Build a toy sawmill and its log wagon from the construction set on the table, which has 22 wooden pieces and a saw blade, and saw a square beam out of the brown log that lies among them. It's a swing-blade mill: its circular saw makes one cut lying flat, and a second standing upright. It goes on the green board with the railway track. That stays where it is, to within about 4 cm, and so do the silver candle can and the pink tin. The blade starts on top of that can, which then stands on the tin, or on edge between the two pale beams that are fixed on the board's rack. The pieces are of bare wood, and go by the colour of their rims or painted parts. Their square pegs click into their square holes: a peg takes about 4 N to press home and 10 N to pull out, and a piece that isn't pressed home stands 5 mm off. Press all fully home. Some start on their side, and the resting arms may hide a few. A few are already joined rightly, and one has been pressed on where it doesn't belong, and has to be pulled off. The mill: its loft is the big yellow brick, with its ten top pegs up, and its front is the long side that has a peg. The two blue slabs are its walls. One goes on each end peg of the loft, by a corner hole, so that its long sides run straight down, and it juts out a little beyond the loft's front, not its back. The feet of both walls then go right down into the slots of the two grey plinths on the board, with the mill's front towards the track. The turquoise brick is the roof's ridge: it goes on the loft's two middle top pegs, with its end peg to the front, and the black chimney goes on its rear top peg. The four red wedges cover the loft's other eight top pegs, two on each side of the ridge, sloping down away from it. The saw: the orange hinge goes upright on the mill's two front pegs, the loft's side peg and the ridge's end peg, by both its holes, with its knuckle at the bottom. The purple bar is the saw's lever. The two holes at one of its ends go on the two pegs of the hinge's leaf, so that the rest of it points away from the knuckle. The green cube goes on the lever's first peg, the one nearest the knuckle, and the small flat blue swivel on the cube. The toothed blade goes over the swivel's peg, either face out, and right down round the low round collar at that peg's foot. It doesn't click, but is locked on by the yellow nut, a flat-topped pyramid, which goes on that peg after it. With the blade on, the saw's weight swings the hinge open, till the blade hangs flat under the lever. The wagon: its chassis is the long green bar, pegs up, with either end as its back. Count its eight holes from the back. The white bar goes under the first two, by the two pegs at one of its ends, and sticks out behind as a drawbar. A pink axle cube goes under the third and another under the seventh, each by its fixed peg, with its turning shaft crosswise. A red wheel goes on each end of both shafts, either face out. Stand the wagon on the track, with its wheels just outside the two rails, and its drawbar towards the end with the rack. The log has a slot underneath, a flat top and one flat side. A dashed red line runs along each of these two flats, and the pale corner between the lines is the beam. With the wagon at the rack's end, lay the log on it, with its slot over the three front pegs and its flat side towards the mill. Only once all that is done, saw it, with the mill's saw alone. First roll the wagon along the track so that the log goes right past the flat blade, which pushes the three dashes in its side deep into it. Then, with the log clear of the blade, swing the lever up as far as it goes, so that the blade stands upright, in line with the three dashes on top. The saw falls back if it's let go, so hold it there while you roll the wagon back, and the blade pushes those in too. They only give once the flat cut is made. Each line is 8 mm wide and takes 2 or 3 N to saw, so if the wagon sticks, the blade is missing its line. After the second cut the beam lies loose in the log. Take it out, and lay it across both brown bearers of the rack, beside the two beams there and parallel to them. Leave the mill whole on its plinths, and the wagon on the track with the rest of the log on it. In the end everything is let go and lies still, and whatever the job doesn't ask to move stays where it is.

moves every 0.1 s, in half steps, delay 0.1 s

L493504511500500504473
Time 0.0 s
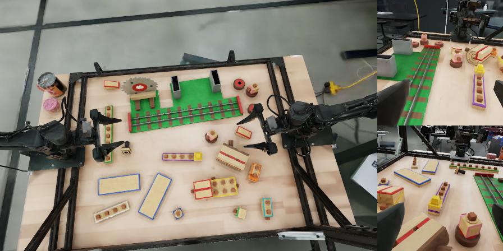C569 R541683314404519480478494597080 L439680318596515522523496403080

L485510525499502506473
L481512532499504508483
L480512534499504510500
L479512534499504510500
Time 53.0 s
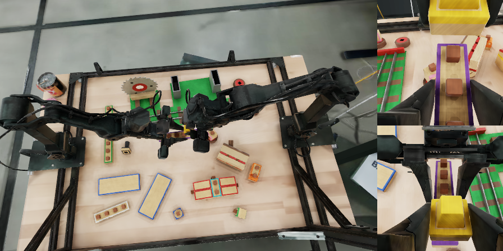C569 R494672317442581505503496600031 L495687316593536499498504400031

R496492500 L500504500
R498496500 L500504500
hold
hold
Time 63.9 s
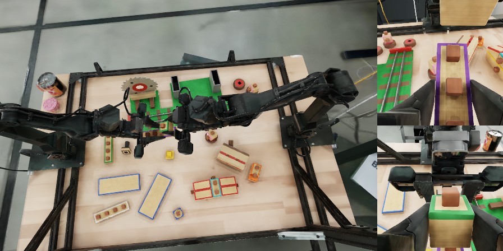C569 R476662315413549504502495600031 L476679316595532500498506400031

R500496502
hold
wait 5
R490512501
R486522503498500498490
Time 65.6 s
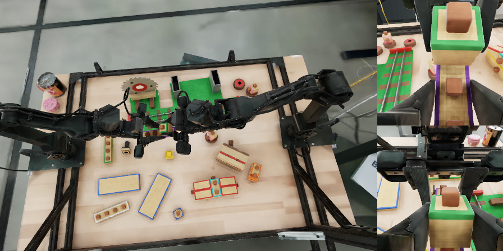C569 R474669316413549505502495600031 L476679316595532500498506400031

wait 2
R502502500
R504508500
R506512501
R506510501
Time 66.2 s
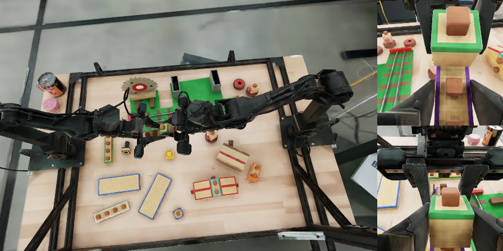C569 R475669316413549505502495600031 L476679316595532500498506400031

R504508500
R502506500
R502506500
R502508500
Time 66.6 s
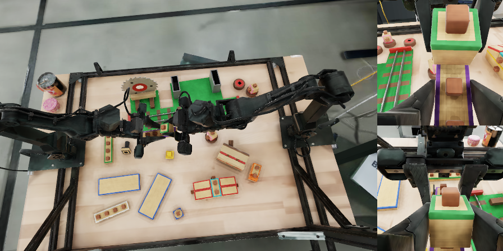C569 R475669316413548505502495600031 L476680316594533500498506400031

R502506500
R502506500
hold
R500504500
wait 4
R502506500500500498490 L500496500
R504516500 L502492500
R506518501500500496490 L502492500500500498490
R508520501 L502490500
R506516501501500494490 L502488500500500496490
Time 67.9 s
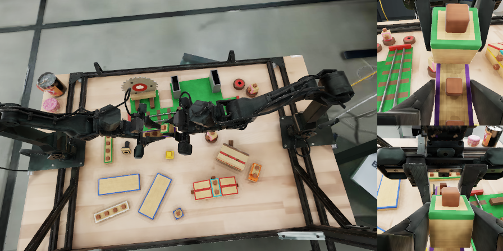C569 R475670316412548505503495600031 L476680316594534500498505400031

R506520503501500494490 L504488500
R506522501 L504486500501500494490
R508526501501500494490 L504484500501500494490
R508522501501500494490 L504486500
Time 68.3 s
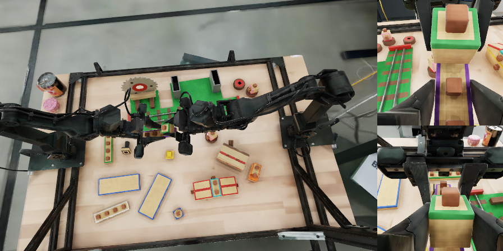C569 R476670316412548505502495600031 L476680316594534500498505400031

R506520501503500494490 L504486500
R504518500 L502486500
R504518502 L502486500
R504516500 L504486500
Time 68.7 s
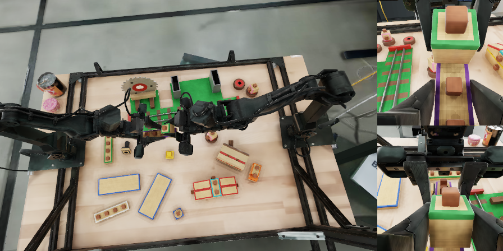C569 R476670316412548504502495600031 L476680316594534500498505400032

R504518502 L504488500
R504516502 L502494498
R502508498
R502510500
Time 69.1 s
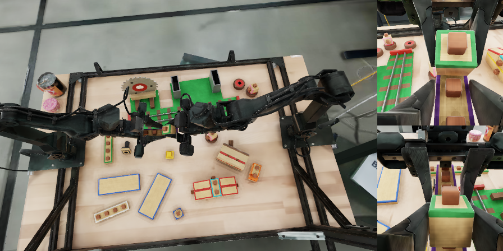C569 R476673316413550505502495600031 L477678316595532500498506400031

R502510502
R502510500
R502510500
R502510502
R502508502
R502510500
R502510500
R502510502
R500500502
R496492502500500500490
R492478499
R490470499500500502490
